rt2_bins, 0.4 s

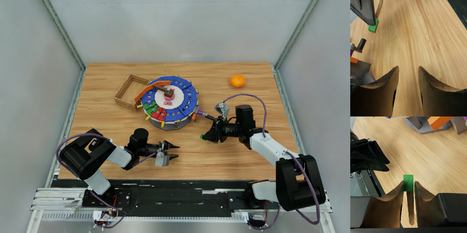R 248 -118 96, 28 84 -47, 60 -54 -59, 17. L 193 11 52, -1 -97 -23, -83 14 -54, 34. Camera -142 -3 941, 50 2 -86, 2 -100 -2

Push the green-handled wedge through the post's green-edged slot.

0 110 145 114 142 143 149 255 128 128 128 128 128 127 155
